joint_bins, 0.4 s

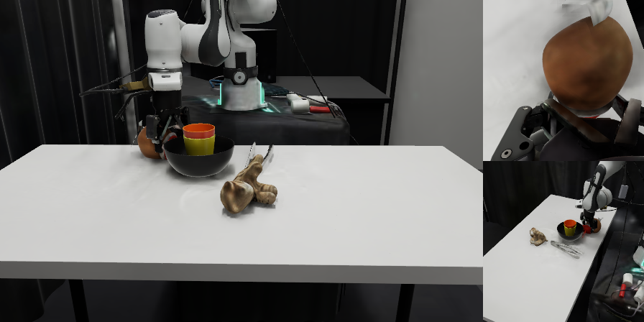R joints -16 19 -6 -149 4 170 -86, 393 -167 27, 0 0 -100, -87 49 0, 83. Camera 1425 80 373, -94 -5 -34, -5 100 -1

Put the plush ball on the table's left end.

128 127 128 127 128 128 128 74
